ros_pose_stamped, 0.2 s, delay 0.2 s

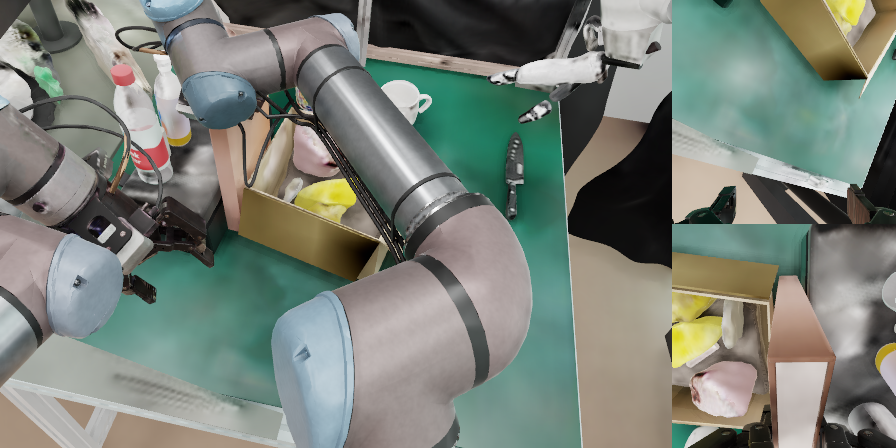R 766 105 257, 40 -14 -91, 33 94 0, 32. L 406 144 288, -4 -53 -85, 22 -83 51, 87. Camera 20 -13 888, 62 -5 -78, -3 -100 3
right_pose: {position: {x: 0.7658, y: 0.1054, z: 0.2566}, orientation: {x: 0.162, y: 0.962, z: -0.038, w: 0.214}}
right_gripper: {position: 0.0321}
left_pose: {position: {x: 0.4061, y: 0.1443, z: 0.2878}, orientation: {x: 0.956, y: 0.099, z: -0.050, w: 0.272}}
left_gripper: {position: 0.0873}

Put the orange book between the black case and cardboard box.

right_pose: {position: {x: 0.7660, y: 0.1043, z: 0.2490}, orientation: {x: 0.162, y: 0.963, z: -0.037, w: 0.214}}
right_gripper: {position: 0.0002}
left_pose: {position: {x: 0.4060, y: 0.1443, z: 0.2879}, orientation: {x: 0.956, y: 0.099, z: -0.050, w: 0.272}}
